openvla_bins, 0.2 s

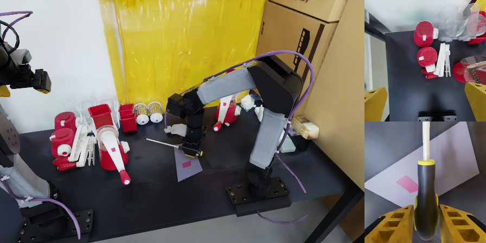R 40 109 833, -2 77 63, 37 -58 72, 28. L -461 -90 663, -10 41 91, 98 -12 16, 93. Camera 665, 1 -77 -63

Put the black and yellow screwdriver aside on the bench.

165 132 127 128 171 163 56 128 128 128 128 128 128 255
